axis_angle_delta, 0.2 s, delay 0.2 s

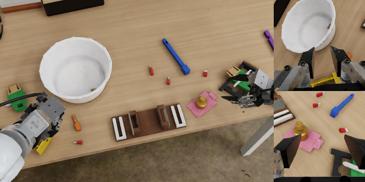R 575 -308 86, 55 61 -57, 77 -63 8, 70. L 593 194 181, 63 -34 -70, -74 -53 -41, 28. Camera 181 80 1010, 44 -11 -89, -24 -97 0

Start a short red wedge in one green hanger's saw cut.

right position: 0.2 -8.8 -3.0; rotation: 0.19 -0.17 -0.97 19.0; gripper: 7.0
left position: -0.8 -1.3 -3.5; rotation: 0.55 -0.29 -0.79 34.4; gripper: 2.7
